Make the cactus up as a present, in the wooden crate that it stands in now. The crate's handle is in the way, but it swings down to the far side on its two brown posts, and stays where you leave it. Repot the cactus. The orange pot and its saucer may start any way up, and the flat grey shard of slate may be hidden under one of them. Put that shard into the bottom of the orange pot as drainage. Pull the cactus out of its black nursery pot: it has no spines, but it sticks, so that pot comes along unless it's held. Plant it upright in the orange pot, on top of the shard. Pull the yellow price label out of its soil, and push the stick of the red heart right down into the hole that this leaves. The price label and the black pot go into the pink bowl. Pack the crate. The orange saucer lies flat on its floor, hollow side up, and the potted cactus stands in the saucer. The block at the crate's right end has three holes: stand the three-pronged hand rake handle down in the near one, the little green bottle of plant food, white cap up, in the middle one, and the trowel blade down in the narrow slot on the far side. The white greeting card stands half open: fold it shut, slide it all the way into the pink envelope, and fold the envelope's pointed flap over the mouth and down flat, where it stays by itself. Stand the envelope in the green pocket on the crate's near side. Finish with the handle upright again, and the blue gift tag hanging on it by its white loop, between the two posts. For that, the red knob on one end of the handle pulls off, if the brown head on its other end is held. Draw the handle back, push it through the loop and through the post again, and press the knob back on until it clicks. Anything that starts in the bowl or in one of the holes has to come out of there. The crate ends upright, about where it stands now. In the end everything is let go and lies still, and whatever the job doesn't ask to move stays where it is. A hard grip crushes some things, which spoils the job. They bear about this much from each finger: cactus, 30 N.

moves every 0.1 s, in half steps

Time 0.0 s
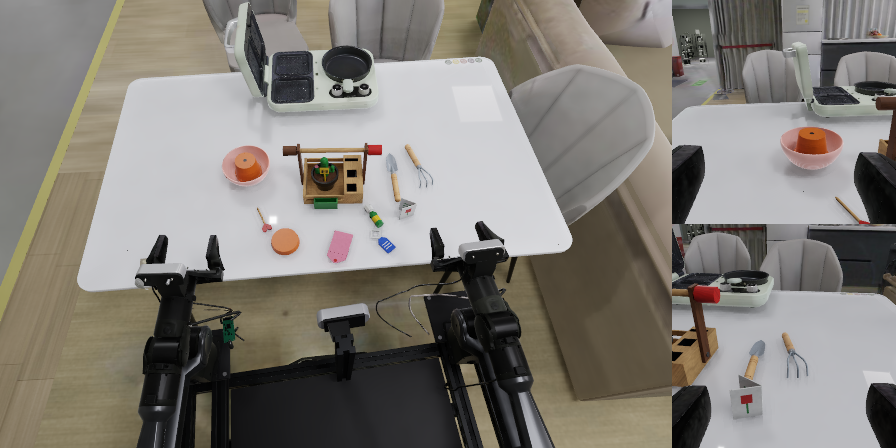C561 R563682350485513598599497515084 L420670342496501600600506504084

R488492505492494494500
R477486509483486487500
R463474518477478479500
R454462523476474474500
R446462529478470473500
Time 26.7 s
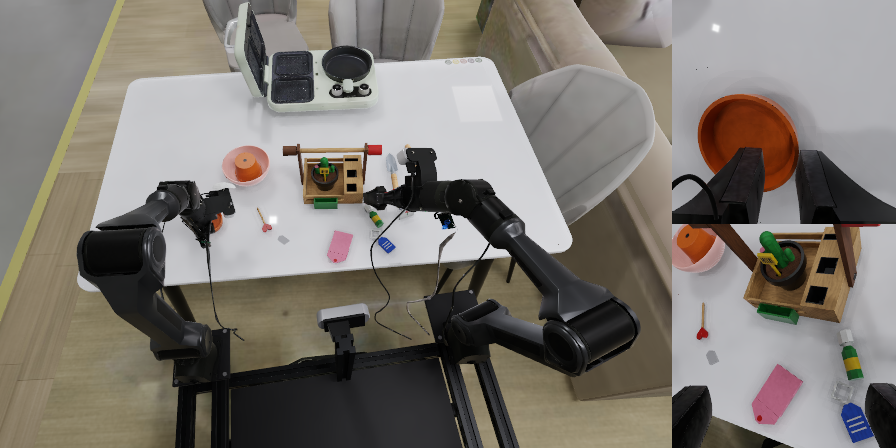C561 R524674363448571548586539534083 L417716372493597525530525408016

R545476551560502474500 L526438540501468484500
R527476550547502483500 L522458529501474488500
R525472550547502483500 L524466534499472486540
R529468550551500481500 L528466540497468484540
R523468550549500485500 L522470535499472486540
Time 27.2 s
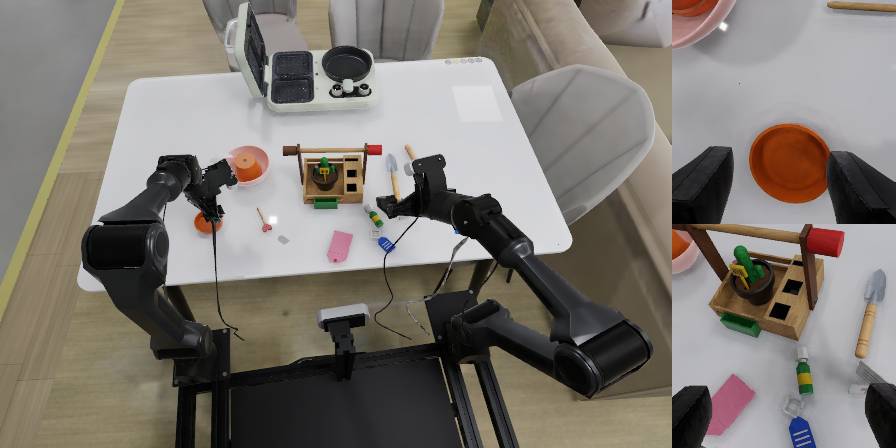C561 R532675364458566562589517542083 L421705383497596526551524417057

R517466547547500485500 L526464540499470486526
R519464547547500485500 L527458546499466484513
R513462547543500489500 L524464536499472488500
R501462544536498494500 L526460540501470486500
R493462542530498498500 L529454546501466484500
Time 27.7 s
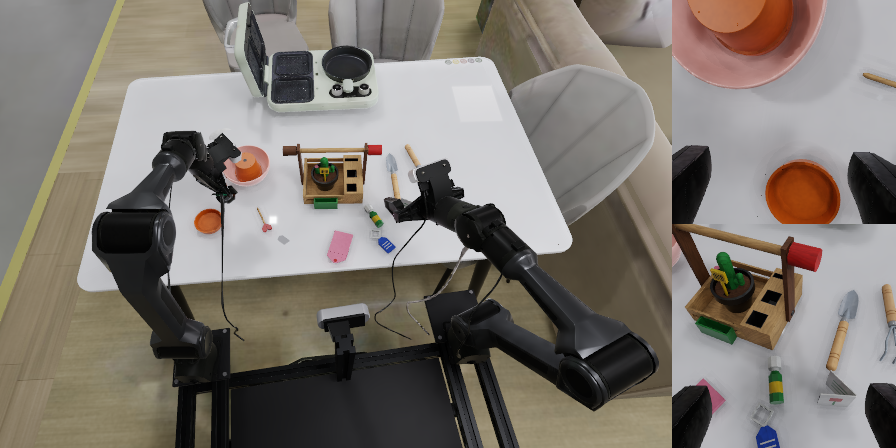C561 R537675365462562569590506544083 L424699392499596527567520428076

R491462542528498500500 L524460538501472486500
R489464541528498500500 L526458540503468486500
R489464541526498500500 L529454546503466484500
R490466537524498502500 L524460536503472486500
R490470529520500505500 L524476538503472486500
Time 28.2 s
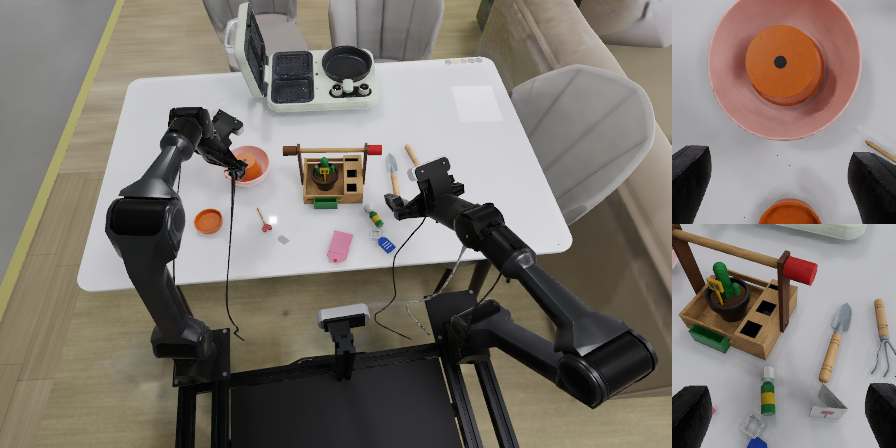C561 R537673368463559572589501545083 L428693404502596528583514447076

R490472523518500505500 L524490538503474486500
R493474518514500505500 L524494540503472486500
R495480512510500505500 L518490525503482488500
R498486506506500502500 L515490517503486490500
R498490504 L513490513504488492500
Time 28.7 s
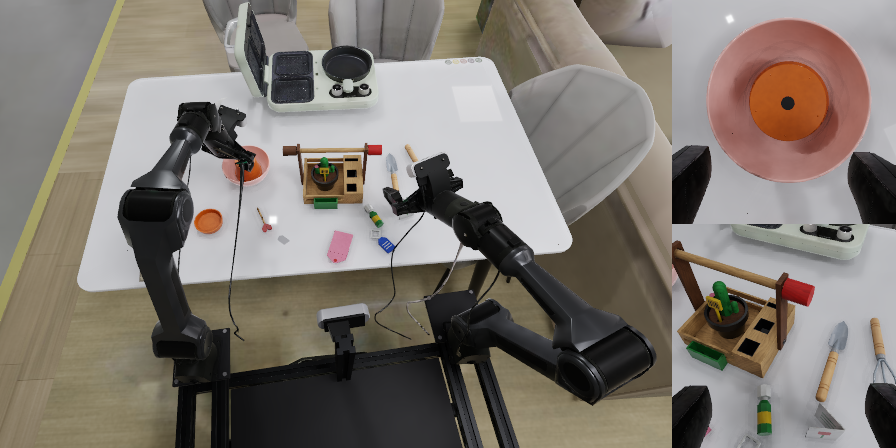C561 R536671371462554575589499545083 L430697411504596528591508459076

R498494502 L513490515504488494500
R500496502 L511486515506490494500
L511482517508492495500
L511480517508494495500
L511480519508494495500
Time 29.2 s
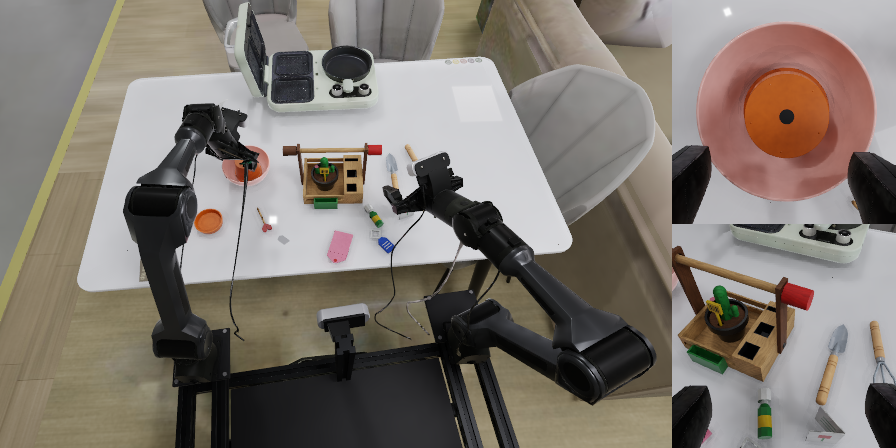C561 R536670371462553576589500545083 L431701413505596526593505465076

L511480519508494495500
L509476513510494497500
L507470508510496497500
L508468506510498499500
L506468504508500499500
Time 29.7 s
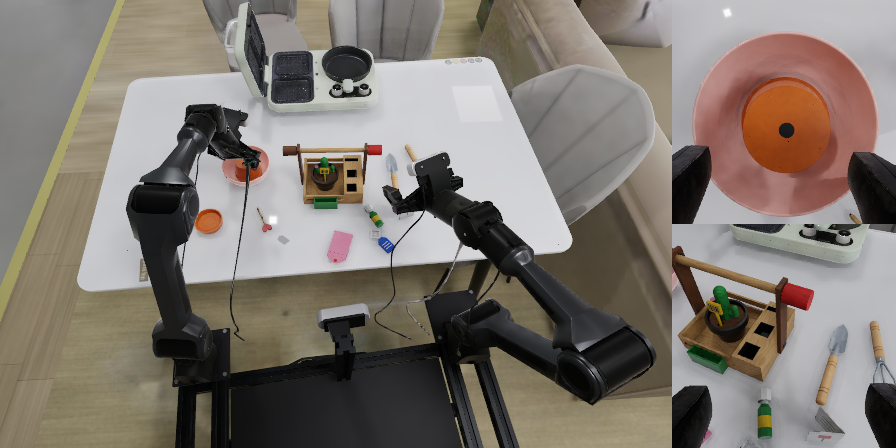C561 R536670371462553576589500545083 L432702414505596527594504467076

L506468504508500499500
L506468502508500499500
L504470502508500499500
L504476502506500498500
L502486502
L500494502
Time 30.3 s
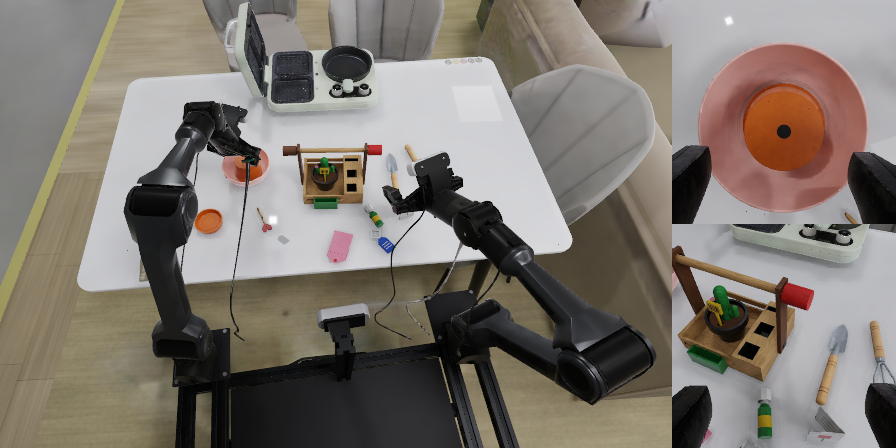C561 R536670371462553576589500545083 L432699415506595530594504467076

hold
hold
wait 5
L502520504
L505534510
L505536512
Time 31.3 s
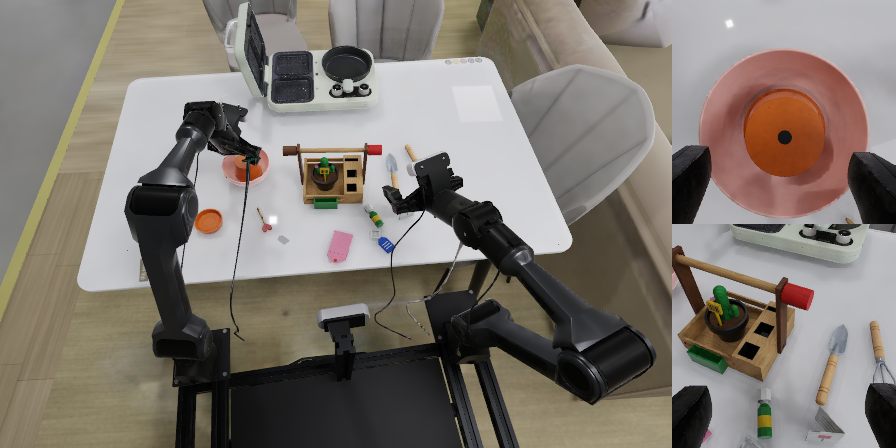C561 R536670371462553576589500545083 L433699416506595531594504467076

L505542512
L505540510
L505538510
L505534508
L506532506
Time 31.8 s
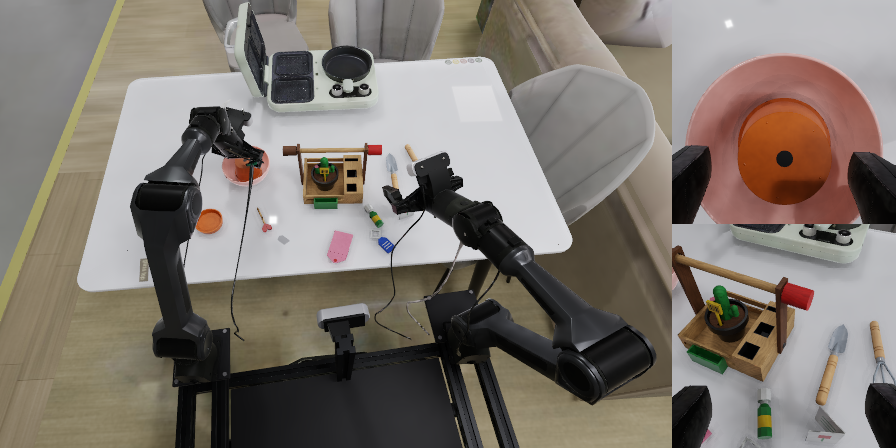C561 R536670371462553576589500545083 L433705418506595531594505467076

L504530504
L504530504
L504530504
L504526502
L502520500
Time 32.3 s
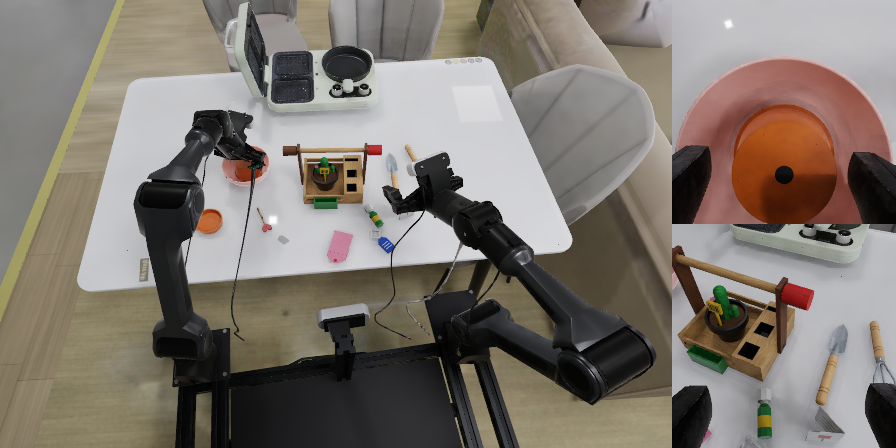C561 R536670371462553576589500545083 L434708419506595531594505467076

L502516498
L502514498
L502512498
L502514498
L502512498
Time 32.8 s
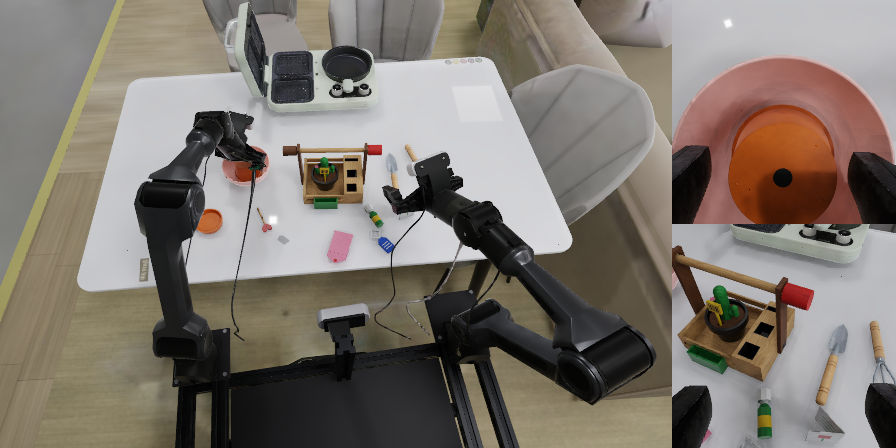C561 R536670371462553576589500545083 L434709419506595531594504467076

L500508498
hold
hold
hold
hold
L500498500500500500474
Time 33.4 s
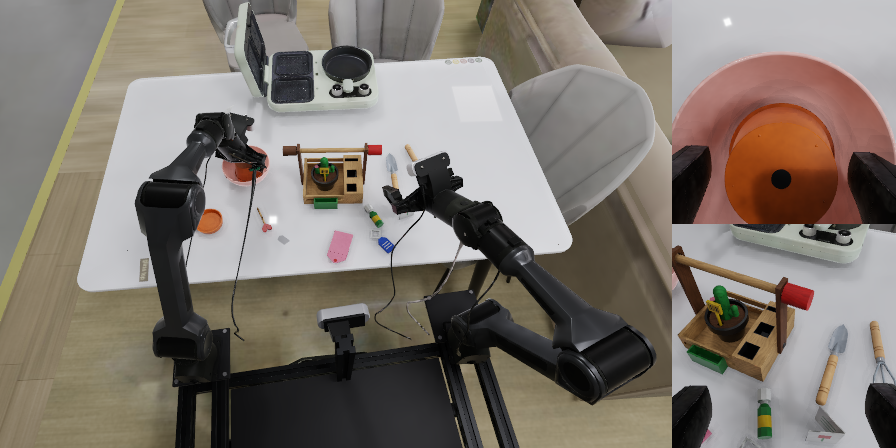C561 R536670371462553576589500545083 L434710419506595530594504467070

L500500500500500500474
L500500500500500500487
L500500500500500500492
L500500500500500500492
L500500500500500500492
L500472498
L500446498
L500426496
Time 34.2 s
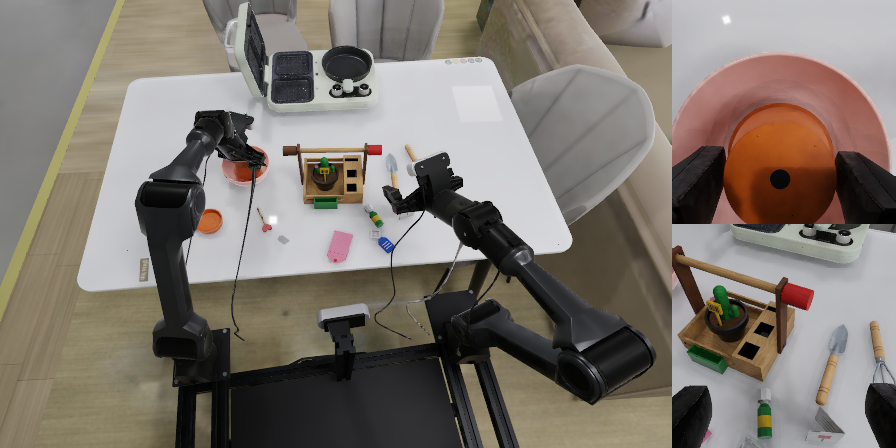C561 R536670371462553576589500545083 L434709419506595529594504467059

L500410496
L498430496
L496456496
L496476496
L496484498
